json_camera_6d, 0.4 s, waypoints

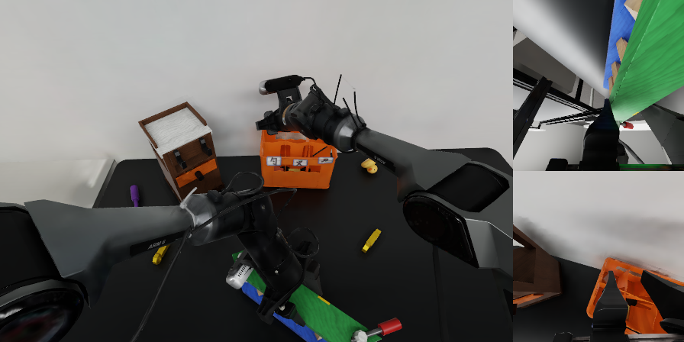R 55 -129 689, -20 -13 97, 95 -25 16, 43. L 84 229 469, 48 78 40, 59 -62 51, 51. Camera 628, -4 -65 -76
{"right": {"position": [0.055, -0.129, 0.689], "rotation": [-0.222, -0.960, -0.173, 0.954, -0.250, 0.165], "gripper": 0.043}, "left": {"position": [0.084, 0.229, 0.469], "rotation": [-0.647, 0.012, 0.762, 0.590, -0.625, 0.511], "gripper": 0.051}}

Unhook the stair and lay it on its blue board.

{"right": {"position": [0.055, -0.129, 0.689], "rotation": [-0.222, -0.960, -0.173, 0.954, -0.251, 0.164], "gripper": 0.043}, "left": {"position": [0.089, 0.227, 0.483], "rotation": [-0.653, 0.010, 0.757, 0.573, -0.647, 0.503], "gripper": 0.010}}
